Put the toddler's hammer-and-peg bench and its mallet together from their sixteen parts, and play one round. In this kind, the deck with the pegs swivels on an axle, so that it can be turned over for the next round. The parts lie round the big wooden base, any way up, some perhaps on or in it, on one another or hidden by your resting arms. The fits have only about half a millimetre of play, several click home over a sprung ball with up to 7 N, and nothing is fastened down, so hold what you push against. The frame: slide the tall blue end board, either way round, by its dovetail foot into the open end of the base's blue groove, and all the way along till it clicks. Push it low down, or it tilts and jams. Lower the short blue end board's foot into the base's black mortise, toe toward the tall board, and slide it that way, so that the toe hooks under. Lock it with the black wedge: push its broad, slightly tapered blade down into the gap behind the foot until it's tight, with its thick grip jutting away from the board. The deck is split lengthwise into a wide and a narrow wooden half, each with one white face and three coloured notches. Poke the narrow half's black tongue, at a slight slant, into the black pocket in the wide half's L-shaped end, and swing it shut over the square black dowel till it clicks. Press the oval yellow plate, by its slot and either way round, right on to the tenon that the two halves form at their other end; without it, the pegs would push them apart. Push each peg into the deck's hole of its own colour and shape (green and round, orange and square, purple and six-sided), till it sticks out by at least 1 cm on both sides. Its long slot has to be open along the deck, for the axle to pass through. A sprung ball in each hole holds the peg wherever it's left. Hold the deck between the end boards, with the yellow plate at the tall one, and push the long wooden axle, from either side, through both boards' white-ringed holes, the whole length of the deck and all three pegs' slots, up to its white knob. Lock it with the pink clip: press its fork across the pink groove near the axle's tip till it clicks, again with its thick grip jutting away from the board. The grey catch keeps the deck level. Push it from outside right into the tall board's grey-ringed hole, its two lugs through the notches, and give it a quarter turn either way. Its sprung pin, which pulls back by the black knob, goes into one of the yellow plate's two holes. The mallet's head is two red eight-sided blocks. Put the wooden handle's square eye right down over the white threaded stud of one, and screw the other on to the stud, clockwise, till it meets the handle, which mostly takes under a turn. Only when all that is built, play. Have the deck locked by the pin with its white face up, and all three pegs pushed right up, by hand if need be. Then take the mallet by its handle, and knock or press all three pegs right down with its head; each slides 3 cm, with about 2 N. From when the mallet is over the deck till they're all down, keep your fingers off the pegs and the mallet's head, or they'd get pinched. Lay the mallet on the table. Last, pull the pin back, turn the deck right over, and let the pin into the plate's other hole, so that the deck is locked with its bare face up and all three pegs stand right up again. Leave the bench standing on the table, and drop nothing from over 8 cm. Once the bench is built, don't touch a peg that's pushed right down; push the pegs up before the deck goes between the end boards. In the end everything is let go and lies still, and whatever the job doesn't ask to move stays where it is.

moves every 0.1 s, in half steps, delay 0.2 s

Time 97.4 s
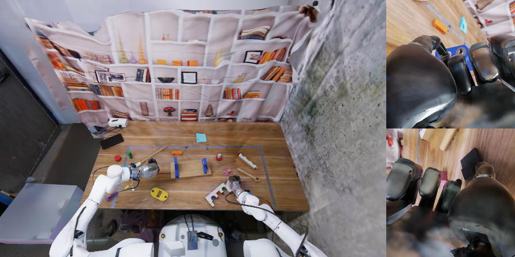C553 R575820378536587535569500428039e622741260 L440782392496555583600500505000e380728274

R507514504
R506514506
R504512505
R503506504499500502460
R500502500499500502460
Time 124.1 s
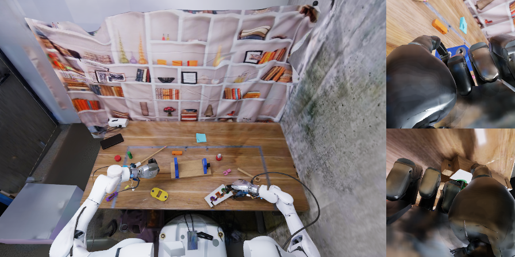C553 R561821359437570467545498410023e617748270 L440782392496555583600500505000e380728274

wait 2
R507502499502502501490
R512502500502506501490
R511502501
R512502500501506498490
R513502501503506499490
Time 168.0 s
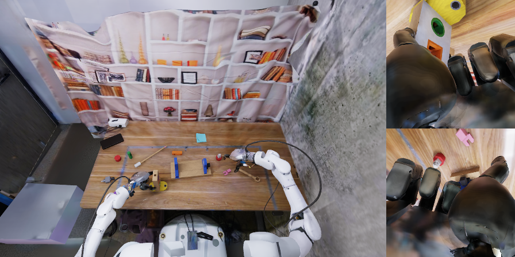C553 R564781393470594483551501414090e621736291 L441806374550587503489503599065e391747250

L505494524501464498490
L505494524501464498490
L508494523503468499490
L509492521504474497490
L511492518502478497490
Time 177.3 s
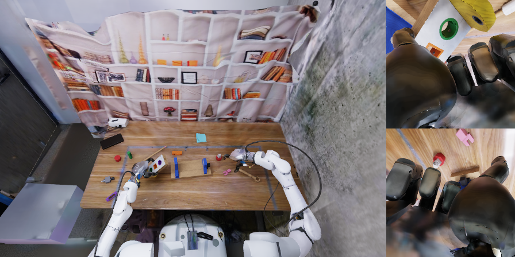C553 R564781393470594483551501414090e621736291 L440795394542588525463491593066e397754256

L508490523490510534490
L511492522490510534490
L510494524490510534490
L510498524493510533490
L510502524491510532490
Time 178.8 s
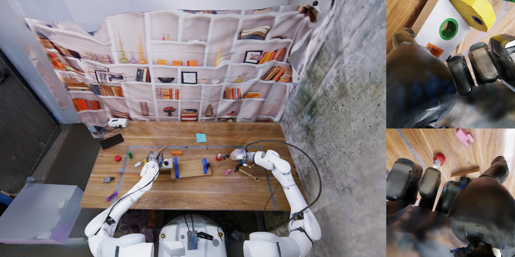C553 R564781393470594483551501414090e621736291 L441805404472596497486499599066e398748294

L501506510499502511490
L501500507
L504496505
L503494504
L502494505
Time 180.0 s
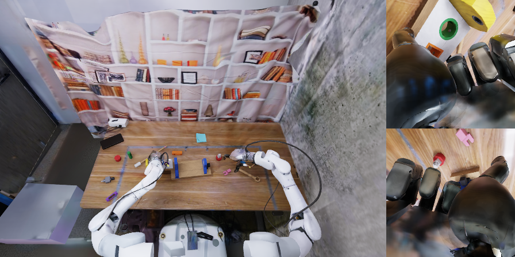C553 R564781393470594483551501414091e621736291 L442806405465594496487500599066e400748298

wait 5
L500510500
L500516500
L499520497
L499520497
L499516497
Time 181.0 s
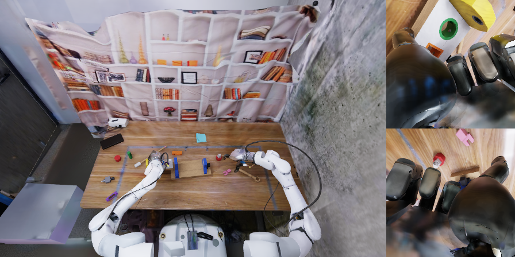C553 R564781393470594483551501414091e621736291 L442808405465594496487499599066e400748298

L501516498
L501518498
L501516498
L499510497
L501504498
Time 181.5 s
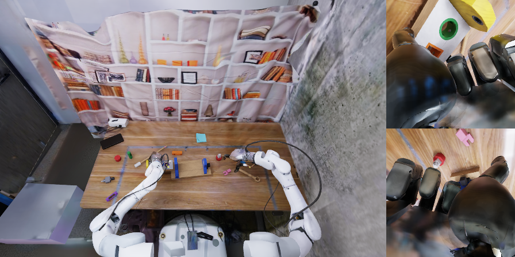C553 R564781393470594483551501414091e621736291 L442811405465594496487499599066e401749297

hold
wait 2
L500502500500500500519
L500502500500500500519
L500500500500500500517
hold
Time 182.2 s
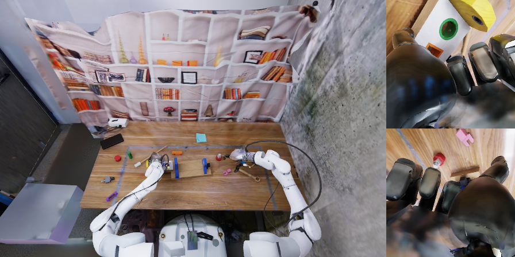C553 R564781393470594483551501414091e621736291 L442812405465594496487499599078e401749297

hold
hold
L505486498
L509470500
L511456504
L510452506
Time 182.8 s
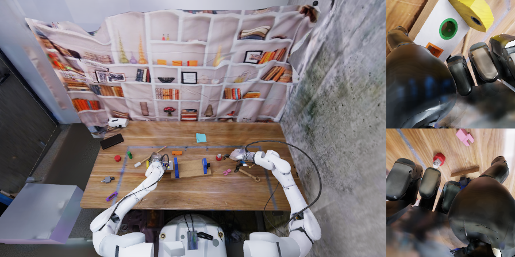C553 R564781393470594483551501414091e621736291 L443810405465594495487500599080e401749298

L521442532502504485462
L533430560502508471462
L527436579506506469484
L525456578506504469500
L516480550503504479500
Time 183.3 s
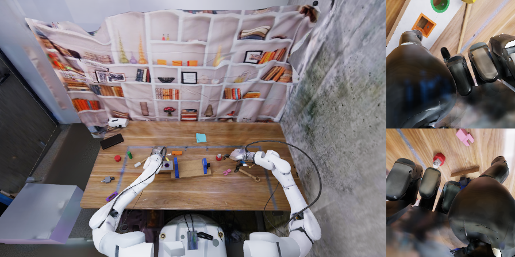C553 R564781393470594483551501414091e621736291 L450797413481598497492501600042e401746302

L515496552503504479500
L524508559504504472500
L515508547503502479500
L512520544502502480500
L521532548501504478500
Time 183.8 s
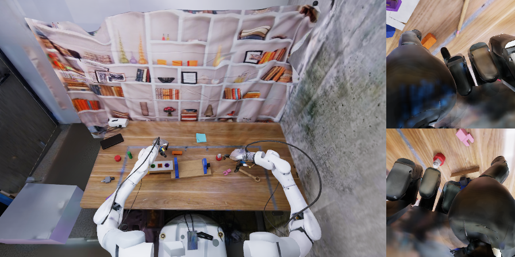C553 R564781393470594483551501414091e621736291 L456796426502600499496501600042e405745308

L519538547501504478500
L514536537500504484500
L509534525500502488500
L507530520500502491500
L506524515499502493500
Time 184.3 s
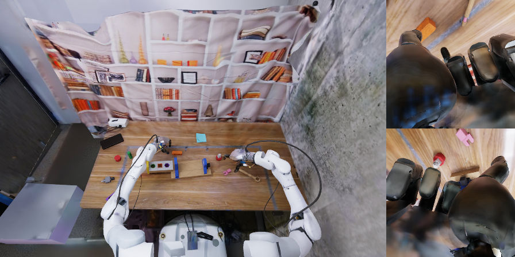C553 R564781393470594483551501414091e621736291 L461804435519598500499500600042e411746313

L505520512498500495500
L506514510500500496500
L507512508500502496500
L505514507
L502514508500500496500
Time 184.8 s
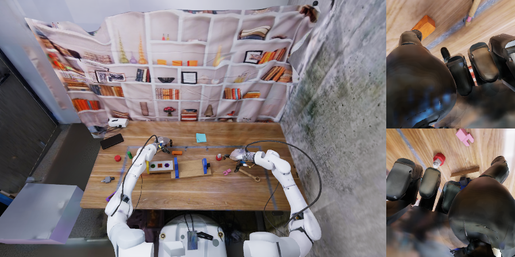C553 R564781393470594483551501414091e621736291 L463808438524597500500500600042e415745316

L504512509
L503508504
hold
hold
hold
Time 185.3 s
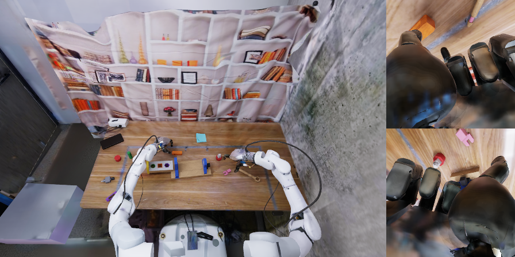C553 R564781393470594483551501414091e621736291 L463811440526597500500500600042e418745318

L506520501501504498500
L512538502
L507534499
L505530498499502502500
L506528501
L510530499
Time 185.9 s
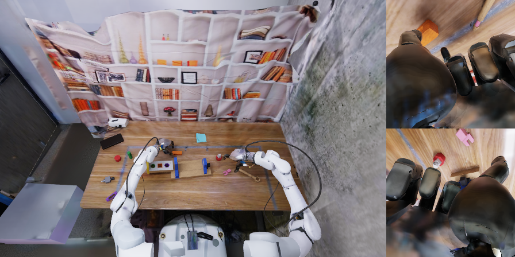C553 R564781393470594483551501414091e621736291 L465816440527596500502499600042e421745320

L507526499
L504520500
L503518499
L503512499
L503512499
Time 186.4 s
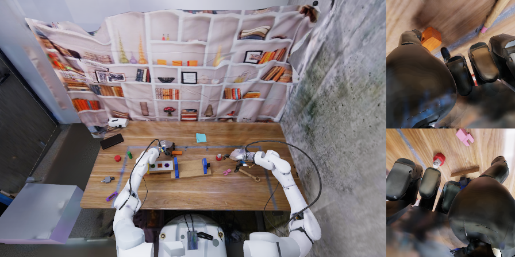C553 R564781393470594483551501414091e621736291 L466822440526596500503499600042e424744322

L504512500
L504516500
L503512499
L500506500500502500460
L500500500500502500460
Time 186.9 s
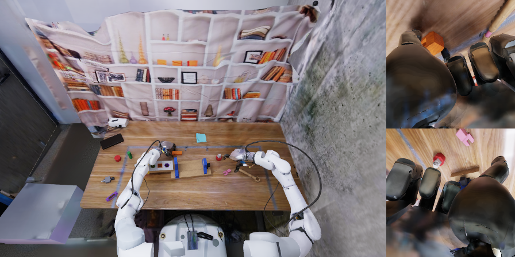C553 R564781393470594483551501414091e621736291 L467825440526596500503499600042e426744323

L500500500500500500483
L498500499500500500484
L498502499500500500484
hold
hold
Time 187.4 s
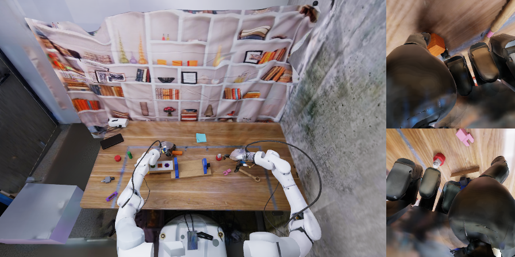C553 R564781393470594483551501414091e621736291 L468825440527596500504499600018e426744324

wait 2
L500476500
L500452500
L467430493510502510490
L436424483520506522490
L428434473526508528490
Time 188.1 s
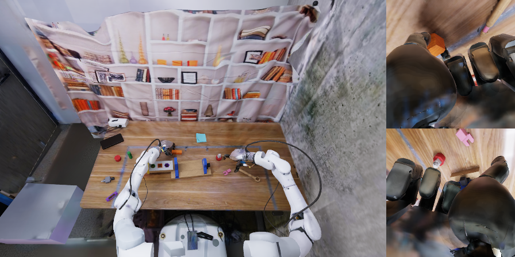C553 R564781393470594483551501414091e621736291 L465817440524597502504497600018e420744319

L448444471526510528490
L463454468524512527490
L466458470523512529490
L468462471523512529490
L474462472524514527490
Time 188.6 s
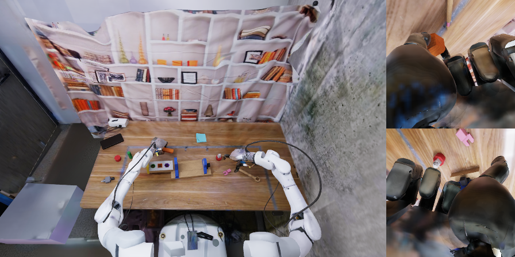C553 R564781393470594483551501414091e621736291 L450804434499598522515479596018e403744306

L476466473524516527490
L476468473521516528490
L479472472521516528490
L483474472521518528490
L486480472519520527490
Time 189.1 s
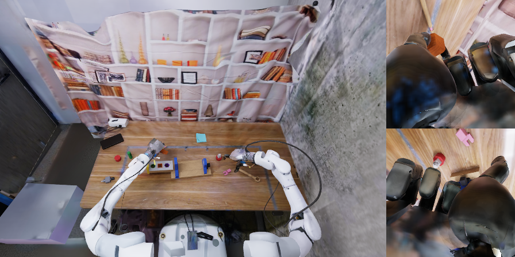C553 R564781393470594483551501414091e621736291 L442795429479588543535465587018e393740297

L488482473518520526490
L490482474517520528490
L492484473517520528490
L496486475517522528490
L496488475517522528490
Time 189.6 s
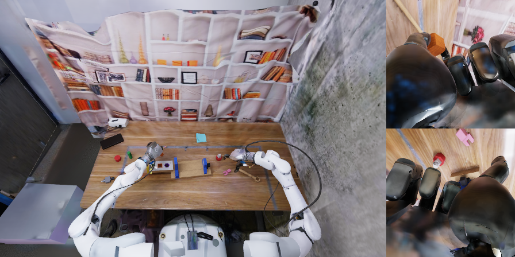C553 R564781393470594483551501414091e621736291 L439789423468572562558463573018e386733290

L499490474515524527490
L500490475514524524490
L502492476513524526490
L502494476513524526490
L506494476513526526490
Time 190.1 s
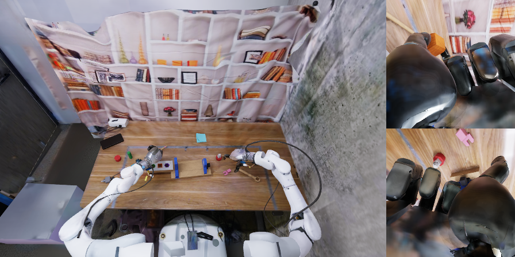C553 R564781393470594483551501414091e621736291 L438785418467554578579471554018e382727286

L508496477513526526490
L511498476510526526490e496494486
L513498477509526525490e496496486
L516500479510526524490
L521502479510528524490
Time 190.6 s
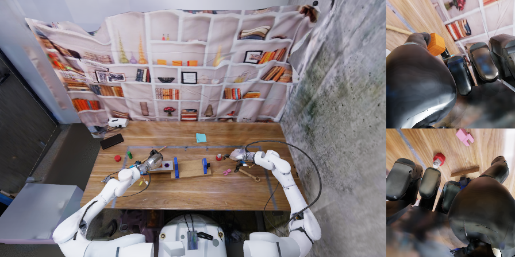C553 R564781393470594483551501414091e621736291 L440785412476538589594488531018e380723283

L527510481508524523490
L528514486506520517490
L530514487504518514490
L520510493502512508490
L509510496503504504490e506524494
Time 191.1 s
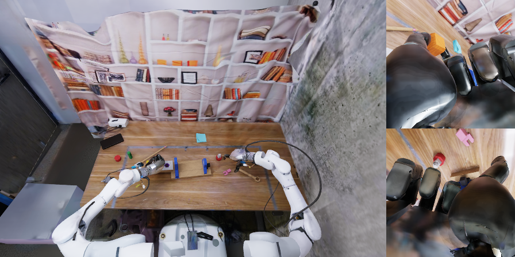C553 R564781393470594483551501414091e621736291 L445787408489528595599504510018e380723283

L505514498e508528490
L502518497500502500490
L501516498
L503514499
L505516498500502500490
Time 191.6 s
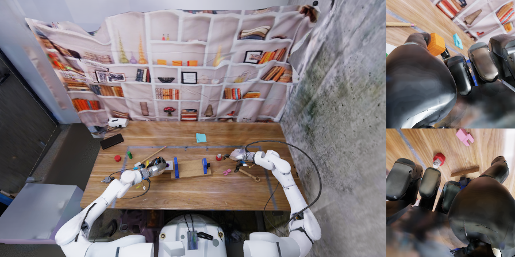C553 R564781393470594483551501414091e621736291 L446790408491526596599507508018e381727282

L504512497
L501504498
Le503512495
Le503512495
hold
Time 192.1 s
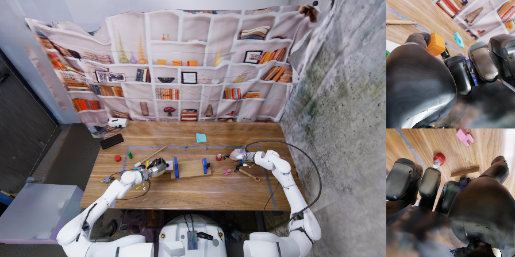C553 R564781393470594483551501414091e621736291 L447792407492526596600507506018e382728282

hold
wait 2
L500506500
L501512498497498501490
L501512498
L504506497
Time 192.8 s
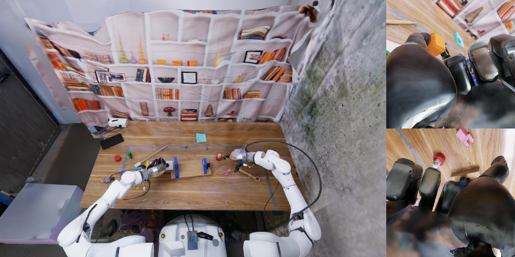C553 R564781393470594483551501414091e621736291 L447793407491527596599507507018e382730282

L504500500
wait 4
L502504497
L502508497498502499490
L501512498
L498512499
L497510501
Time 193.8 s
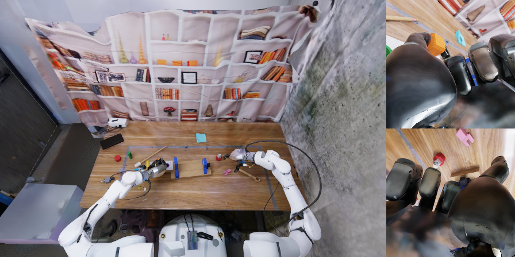C553 R564781393470594483551501414091e621736291 L447795407492528596600507507018e383731282

L498512499
L498516499
L498516499e507520495
L499514497e507518492
L497514498
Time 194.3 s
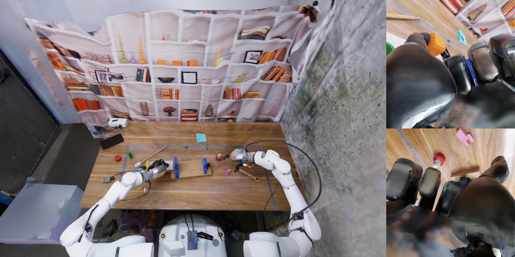C553 R564781393470594483551501414091e621736291 L447797407492528596600507506018e383733282

L497516498
L497514498
L497516498
L497518498
L497518498
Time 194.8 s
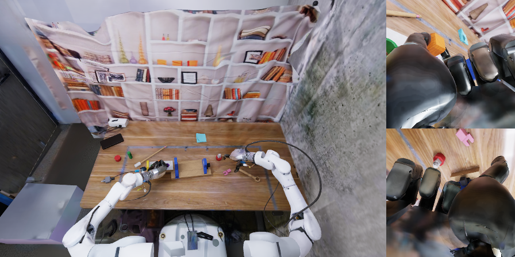C553 R564781393470594483551501414091e621736291 L447800407492528596600507507018e385735282

L497518498
L497518496
L497514496
L497514496
L497518496
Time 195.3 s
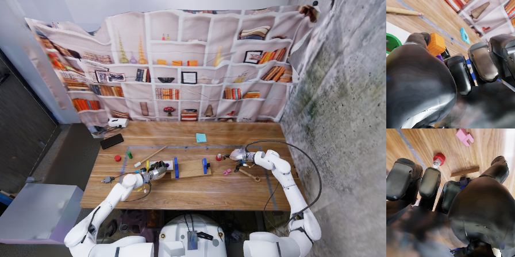C553 R564781393470594483551501414091e621736291 L446802407492528596600507507018e385737282

L497514496
L497510496
L497506496
L497506496
L497506496
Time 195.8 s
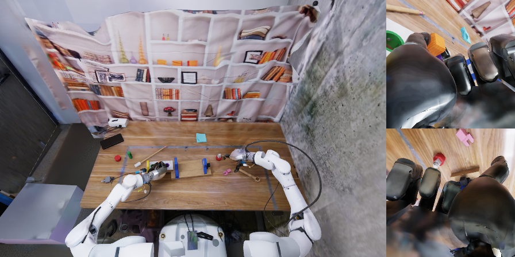C553 R564781393470594483551501414091e621736291 L446804407492528596600507507018e386738282

L499506497
L499506497
L499506497
L499504497
L498504499
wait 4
L501494503
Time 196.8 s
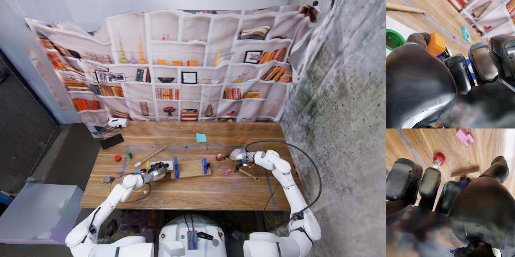C553 R564781393470594483551501414091e621736291 L446805407492528596600507507018e386738282

L503488506503500499490
L503488506503500499517
L502488505503500499517
L502488505503500499514
L502488505
L502488505
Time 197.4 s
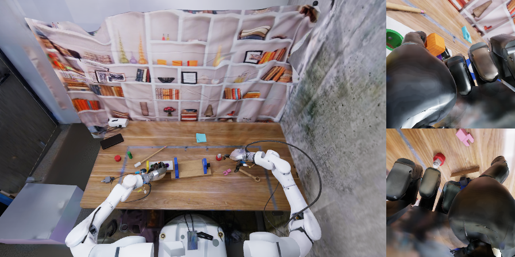C553 R564781393470594483551501414091e621736291 L446805407492529595600507507030e386738282

L502490505
L502490505
L500494504
L501496503
hold
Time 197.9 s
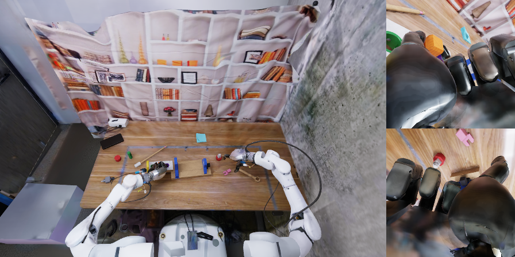C553 R564781393470594483551501414091e621736291 L446804407492528596600507507030e385737281

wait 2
L502486480
L503472463
L499466453
L493466455
L485464462
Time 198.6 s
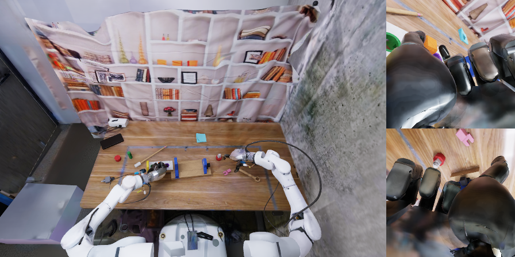C553 R564781393470594483551501414091e621736291 L446798402491527596600506507030e383732279

L477460467
L469464490493492492512e489472478
L465470510486480483512e496496482
L461476520484474480507
L460476523486474481500
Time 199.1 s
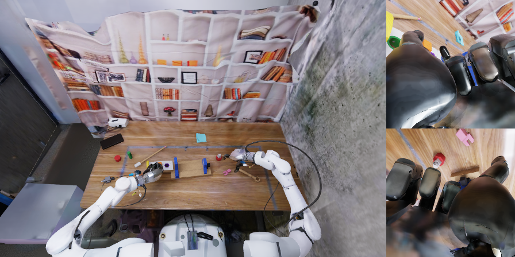C553 R564781393470594483551501414091e621736291 L440789398487533594599500513041e378722274

L462482522483476481500
L460486523483474481500e508530493
L458486527486474481500e511544492
L459486525485472478500
L456490526484472480500
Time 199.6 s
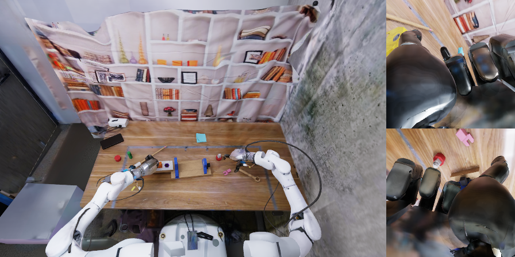C553 R564781393470594483551501414091e621736291 L432785404475549583592486536042e379725273

L459490528486474481500
L459494528484474480500e512530516
L460496526484474480500e514530519
L461494529485474478500
L461496529484474480500
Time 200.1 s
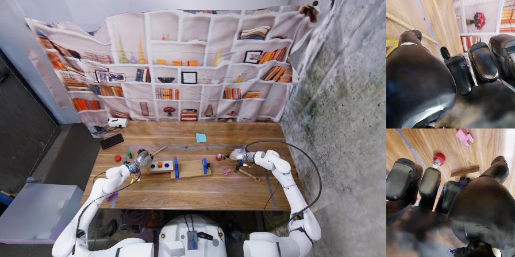C553 R564781393470594483551501414091e621736291 L422784409467566567577478559042e382731276

L459500528484474480500
L462502527484474480500
L462508527484474480500
L463510525484474480500
L463512525484474480500
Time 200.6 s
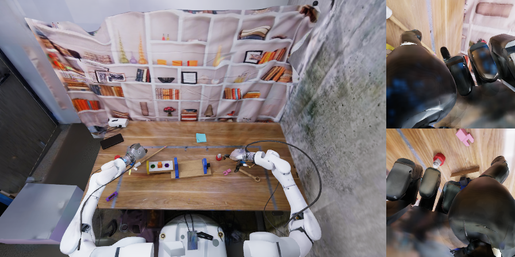C553 R564781393470594483551501414091e621736291 L412784416468581549557475578042e385735282

L462512527484474480500
L464514528485474478500
L465516526485474478500
L463520525482476479500
L463522525482476479500
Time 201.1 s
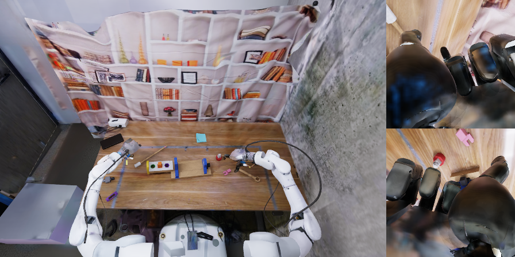C553 R564781393470594483551501414091e621736291 L403788422475592530532479592042e389738291

L464522528484474480500
L465524526484474480500
L468526525484474480500
L470522525487478482500
L478518520492484486500
